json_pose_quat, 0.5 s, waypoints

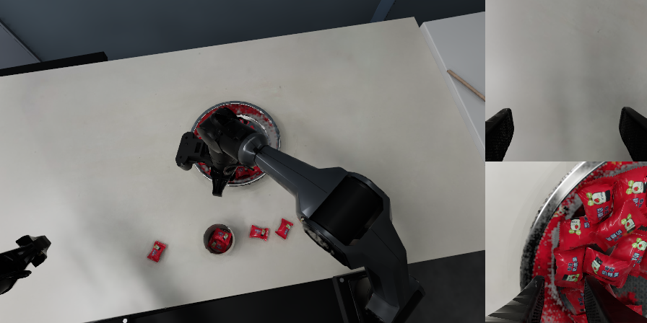R 332 -38 49, -5 0 -100, 93 -37 -4, 31. L 202 367 160, 42 4 -91, 40 -90 14, 84. Camera 115 -43 760, 31 -5 -95, -18 -98 -1
{"right": {"position": [0.332, -0.038, 0.049], "rotation": [0.012, -0.827, -0.562, 0.020], "gripper": 0.031}, "left": {"position": [0.202, 0.367, 0.160], "rotation": [0.026, 0.952, 0.218, 0.214], "gripper": 0.084}}

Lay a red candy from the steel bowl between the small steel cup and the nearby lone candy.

{"right": {"position": [0.332, -0.037, 0.016], "rotation": [0.001, -0.817, -0.576, 0.013], "gripper": 0.030}, "left": {"rotation": [0.025, 0.952, 0.218, 0.213]}}
